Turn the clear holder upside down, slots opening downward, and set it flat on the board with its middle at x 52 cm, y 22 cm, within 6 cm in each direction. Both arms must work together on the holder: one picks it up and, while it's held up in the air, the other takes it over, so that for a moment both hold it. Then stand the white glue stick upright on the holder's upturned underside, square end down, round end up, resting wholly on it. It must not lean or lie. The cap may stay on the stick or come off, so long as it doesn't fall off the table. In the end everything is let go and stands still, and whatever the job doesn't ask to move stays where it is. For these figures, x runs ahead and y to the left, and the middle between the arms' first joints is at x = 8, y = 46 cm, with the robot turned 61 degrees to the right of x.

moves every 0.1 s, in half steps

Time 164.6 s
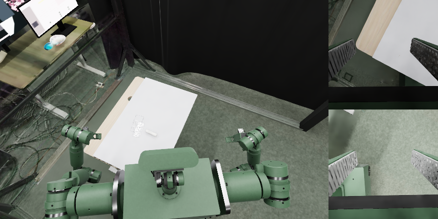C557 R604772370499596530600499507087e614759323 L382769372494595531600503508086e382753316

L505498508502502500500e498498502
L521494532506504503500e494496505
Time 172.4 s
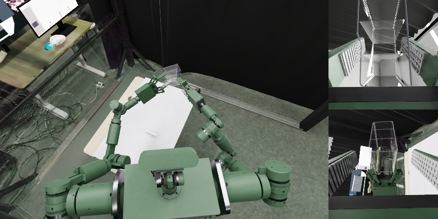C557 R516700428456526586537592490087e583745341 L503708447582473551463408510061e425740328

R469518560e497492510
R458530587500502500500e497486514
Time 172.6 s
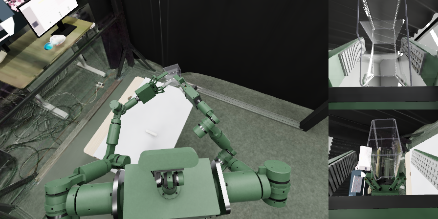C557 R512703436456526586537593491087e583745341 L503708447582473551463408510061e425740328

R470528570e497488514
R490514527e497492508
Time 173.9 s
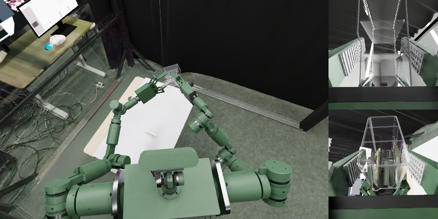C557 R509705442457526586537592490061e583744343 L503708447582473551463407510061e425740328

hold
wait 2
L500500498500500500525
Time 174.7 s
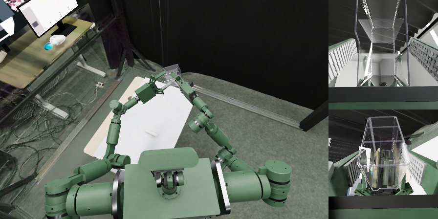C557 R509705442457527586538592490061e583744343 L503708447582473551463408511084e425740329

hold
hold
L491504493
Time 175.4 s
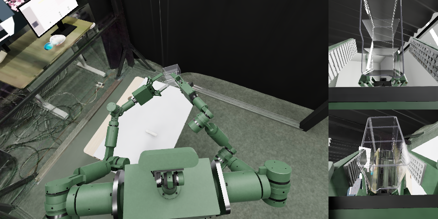C557 R509705442457527586538592490061e583744343 L499709444582473551463408510084e423744326

L481508490e473520490
L479510488
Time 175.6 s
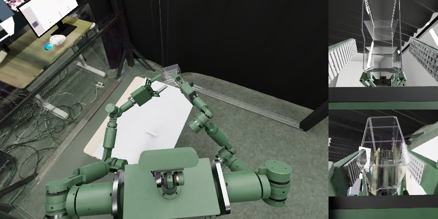C557 R509705442457527586538592490061e583744343 L497710443582473551463407510084e420746325

L481508488
L481508488
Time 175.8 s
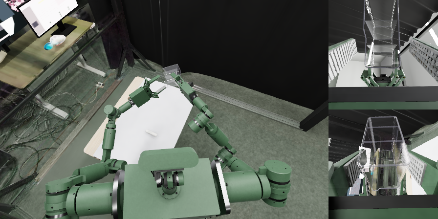C557 R509705442457527586538592490061e583744343 L495711442582473551463407510084e419747324

L479506488
L469490489
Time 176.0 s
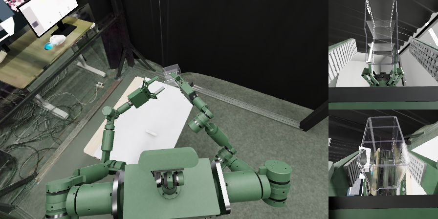C557 R509705442457527586538592490061e583744343 L492711440582473551463408510084e418748322

L459474490
L446450493
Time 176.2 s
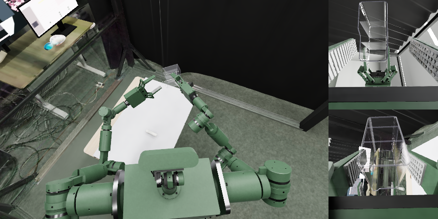C557 R509705442457527586538592490061e583744343 L487707439582473551463408510084e415749322

L436432495
L432426494
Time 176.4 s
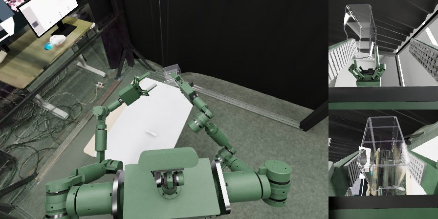C557 R509705442457527586538592490061e583744343 L479699438582473551463408511084e412748324

L432426492
L432424492
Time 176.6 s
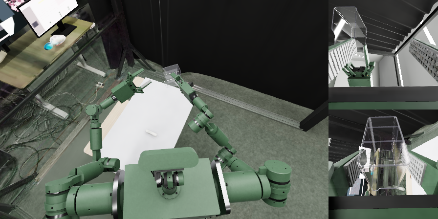C557 R509705442457527586538592490061e583744343 L472691437582473551463408511084e407747326

L432424494
L446440495
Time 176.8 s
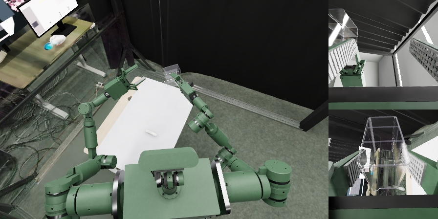C557 R509705442457527586538592490061e583744343 L465683437582473551463408510084e403745329

L460456497
L480478500
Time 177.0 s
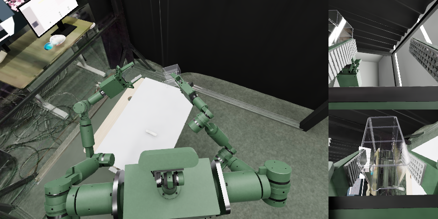C557 R509705442457527586538592490061e583744343 L462679436582473551463408510084e401744330

L496496502
hold
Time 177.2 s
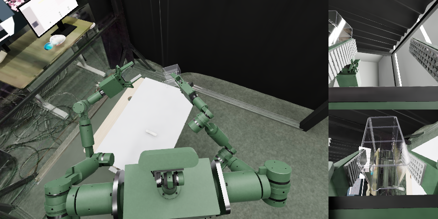C557 R509705442457527586538592490061e583743343 L461679436582473551463408510084e400744330

hold
R486502497502498496490e498498500
R445512487507488487490e496498502
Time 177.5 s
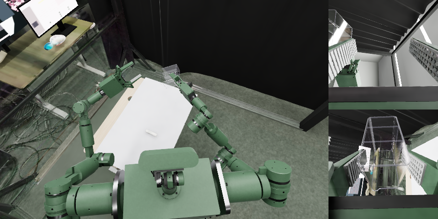C557 R506706441456527586541591492061e583743343 L461679436582473551463408510084e400744330

R394530469516472473490e496496502
R356552449523462462490e498496502
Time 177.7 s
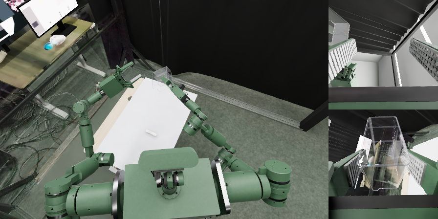C557 R492710437448526582552585506061e582743343 L461679436582473551463408510084e400744330

R331580431526454452490e494492503
R321608410531446446490e492492503
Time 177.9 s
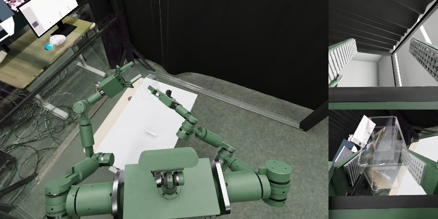C557 R472720428438528573564572526061e581742343 L461679436582473551463408510084e400744330

R329636393535444447490e492494501
R348660380535442449490e492496499
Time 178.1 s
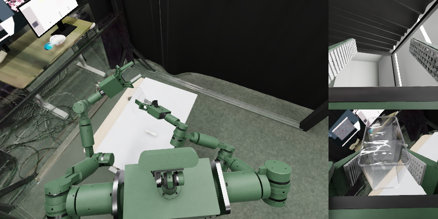C557 R453736415429532562568553551061e580741344 L461679436582473551463408510084e400744330

R374678377535442449490e490496499
R408682382534446455490e490496499
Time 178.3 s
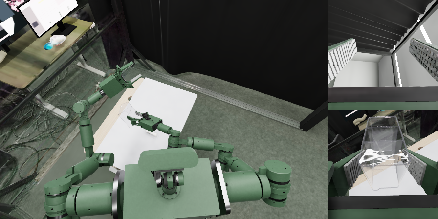C557 R440756401423539550562532571061e579741343 L461679436582473551463408510084e400744330

R437676390530450460490e492498499
R466662407525456464490e490498497
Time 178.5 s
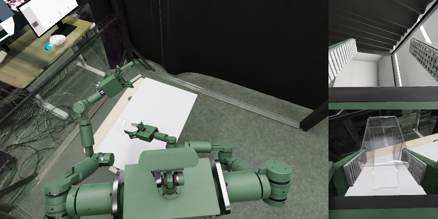C557 R434775390420545540551514585061e578741343 L461679436582473551463408510084e400744330

R484632426522462474490e494500497
R495598447516472481490e496500498
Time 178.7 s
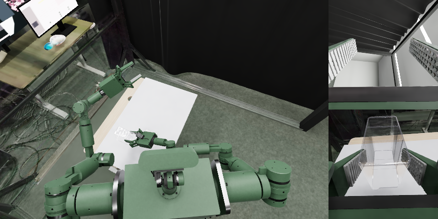C557 R433788382420550533540503592061e578741343 L461679436582473551463408510084e400744330

R502558472509486489490e496500500
R501518492e500500500
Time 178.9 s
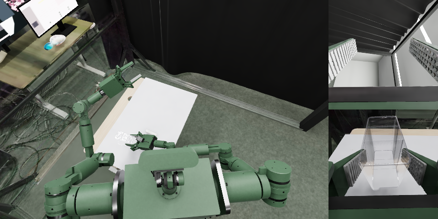C557 R433793380420551531536500593061e578741343 L461679436582473551463408510084e400744330

hold
hold
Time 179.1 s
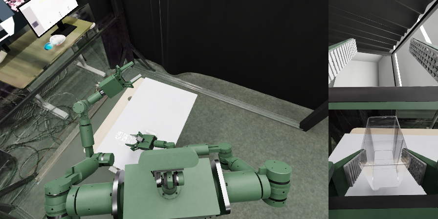C557 R433793380420551531536500593061e577741343 L461679436582473551463408510084e400744330

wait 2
R500502500
R500504500
R500506500
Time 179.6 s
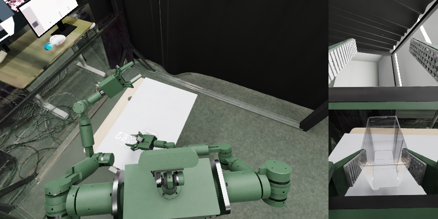C557 R433793380420551531536499593061e577741343 L461679436582473551463408510084e400744330

R500506500
R500504498
